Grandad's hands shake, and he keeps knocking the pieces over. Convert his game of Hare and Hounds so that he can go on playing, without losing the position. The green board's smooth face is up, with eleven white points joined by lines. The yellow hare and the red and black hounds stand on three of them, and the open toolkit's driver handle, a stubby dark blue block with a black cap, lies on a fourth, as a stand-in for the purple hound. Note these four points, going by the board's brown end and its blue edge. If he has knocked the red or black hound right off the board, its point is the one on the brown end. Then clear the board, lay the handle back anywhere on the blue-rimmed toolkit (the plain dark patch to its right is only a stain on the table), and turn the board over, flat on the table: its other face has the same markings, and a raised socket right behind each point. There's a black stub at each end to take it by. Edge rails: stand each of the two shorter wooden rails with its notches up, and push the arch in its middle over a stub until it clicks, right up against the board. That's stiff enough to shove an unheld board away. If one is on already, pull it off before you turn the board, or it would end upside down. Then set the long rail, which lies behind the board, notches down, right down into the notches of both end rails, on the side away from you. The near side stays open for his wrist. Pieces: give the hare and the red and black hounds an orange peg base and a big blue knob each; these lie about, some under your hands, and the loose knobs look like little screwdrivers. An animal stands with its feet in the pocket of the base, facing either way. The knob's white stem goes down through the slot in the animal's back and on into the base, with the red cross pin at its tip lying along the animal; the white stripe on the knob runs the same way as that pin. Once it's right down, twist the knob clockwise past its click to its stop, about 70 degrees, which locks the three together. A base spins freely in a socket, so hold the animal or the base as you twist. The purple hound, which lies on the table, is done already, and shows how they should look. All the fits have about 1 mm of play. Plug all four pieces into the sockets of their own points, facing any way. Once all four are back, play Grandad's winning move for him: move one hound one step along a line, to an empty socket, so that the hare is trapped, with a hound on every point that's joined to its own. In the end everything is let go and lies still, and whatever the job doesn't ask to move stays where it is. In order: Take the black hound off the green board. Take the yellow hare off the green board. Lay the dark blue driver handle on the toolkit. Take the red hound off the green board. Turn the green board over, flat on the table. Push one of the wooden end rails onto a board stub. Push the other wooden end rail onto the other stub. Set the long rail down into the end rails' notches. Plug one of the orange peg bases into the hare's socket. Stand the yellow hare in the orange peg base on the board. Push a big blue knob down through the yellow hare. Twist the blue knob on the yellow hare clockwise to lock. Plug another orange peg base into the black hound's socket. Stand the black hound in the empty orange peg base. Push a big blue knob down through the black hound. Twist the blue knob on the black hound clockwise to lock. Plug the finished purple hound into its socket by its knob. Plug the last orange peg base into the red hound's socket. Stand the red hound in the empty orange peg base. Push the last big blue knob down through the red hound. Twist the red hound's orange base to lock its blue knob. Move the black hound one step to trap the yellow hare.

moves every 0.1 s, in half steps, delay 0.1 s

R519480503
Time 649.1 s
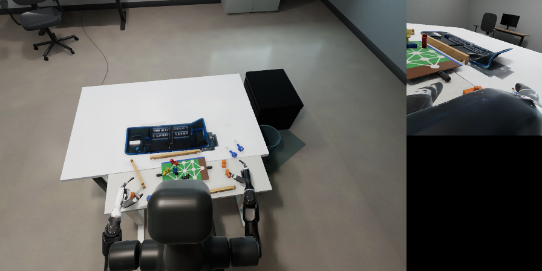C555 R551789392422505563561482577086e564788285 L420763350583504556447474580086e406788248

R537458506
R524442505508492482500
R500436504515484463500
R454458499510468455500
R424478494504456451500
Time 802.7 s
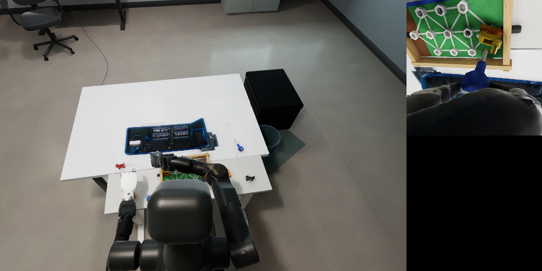C555 R449765389525591534403526502032e520728352 L407775374483566574516428568030e405791270

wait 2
R503506501
R507512501
R507520501
R503524501e507482506
R500526500e505474507
R505508507
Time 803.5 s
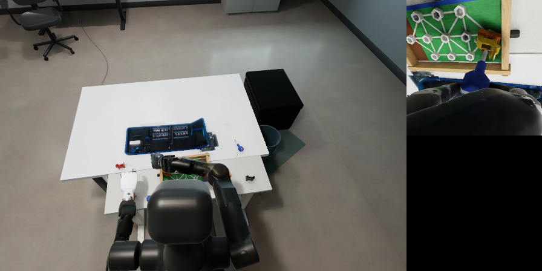C555 R449770388525591532403525502032e521728353 L407775374483566574516428568030e405791270

R500502506
R499510503
R498516501e499486503
R498518501e499482503
R502508504
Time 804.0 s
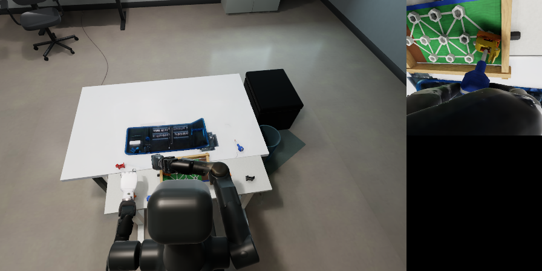C555 R449772388525591533403525502032e521725353 L407775374483566574516428568030e405791270

R502498506
hold
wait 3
R502504499
R504508498
R504514498
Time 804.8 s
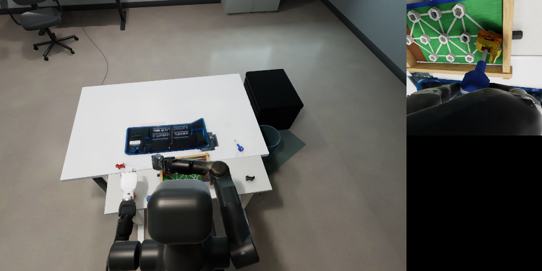C555 R450773389525591534403526503032e521723353 L407775374483566574516428568030e405791270

R501516497
R501514497e498492501
R500514500e496488502
R500512504
R497504503
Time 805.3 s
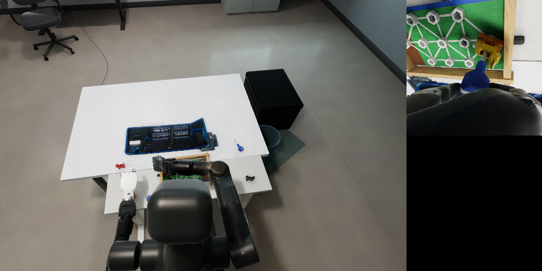C555 R450776389525591533403526502032e522723354 L407775374483566574516428568030e405791270

hold
hold
hold
R500512500
R502520499
R502524499
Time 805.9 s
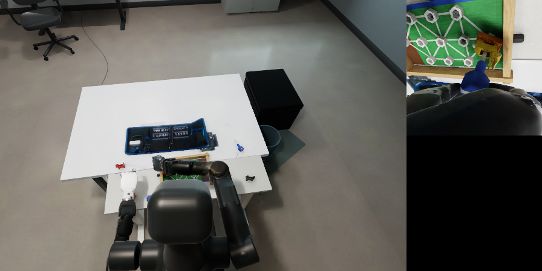C555 R450777389525591534403526502032e521723353 L407775374483566574516428568030e405791270

R504526498
R501520497
R501518497
R500516500e496498500
R500514500e496494500
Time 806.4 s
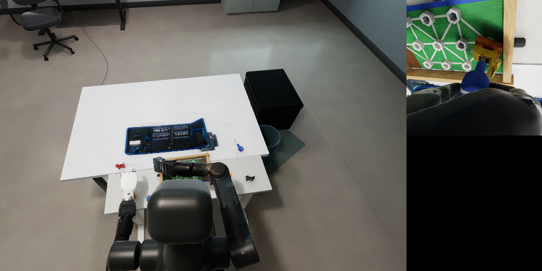C555 R450781389525591534403525502032e521726353 L407775374483566574516428568030e405791270

R501512502
R499510503
R498510501
R498506501
hold
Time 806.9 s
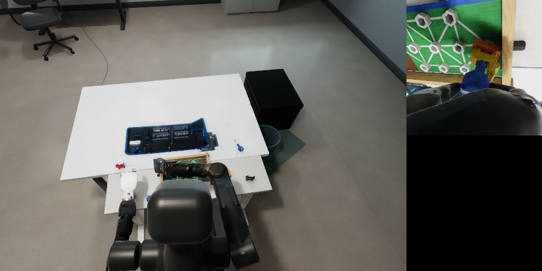C555 R450783389525591534403525502032e521726353 L407775374483566574516428568030e405791270

hold
hold
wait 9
R502502499500500500528
R502502499500500500528
R501500497498500501516
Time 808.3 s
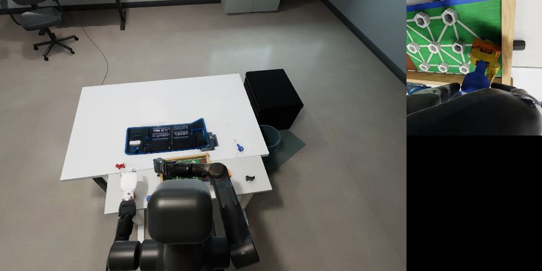C555 R450784389525591534403526503043e520726353 L407775374483566574516428568030e405791270

R497496499500500500505
R498496501
R498496501
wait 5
R495476493 L510504504496504491508
R491452489 L520508511490510480508
R489442489508478510500 L530510520481520469506
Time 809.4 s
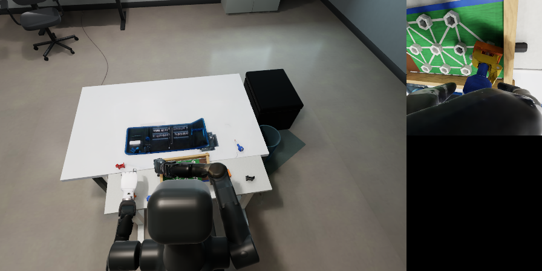C555 R450783388526591533404527503051e521725353 L409776374488568573514429569033e404790271

R493444494517456519500 L532510526474528463500
R513466501515448522500 L534506531471530462500
R525482507510450520500 L537506537472528464500
R532502509503448518500 L540504540470528465500
R530510509499446518500e549476504 L540506540468526464500
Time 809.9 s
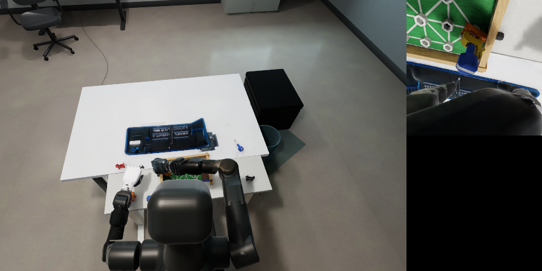C555 R446772386493588546407511465051e532721355 L420781380530581551511444582035e399787282

R529524518496466510500e520478502 L537504539467524462500
R521528526499484503500 L537506537467522462500
R503510514501494502500 L535508533467520462500
R497506499 L536508531464518461500
R500504496e490476502 L533508528462516459500
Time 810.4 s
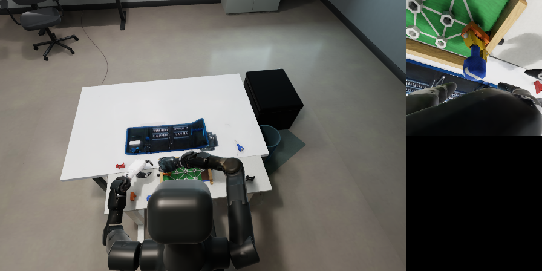C555 R450776389476588541416503446051e537719356 L429785387566574516513468594035e397781298

R501504497e488470503 L530504525462514459500
L532508519458514461500
R496492500 L535512518456514462500
L538518513471510477500e509478542
R502504499 L540526507488506492500e508492519
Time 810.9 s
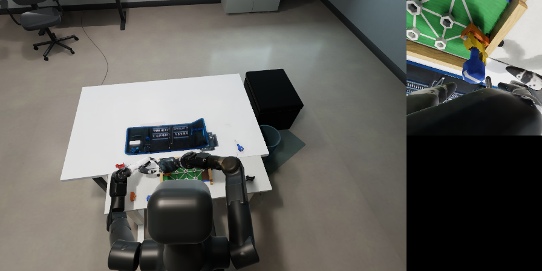C555 R450777388476588541416503445051e536716356 L436789390586548485518498598035e400776311

Re489480500 L524518501
Re490480502 L511508500
L504500500
L504498500
L504498500
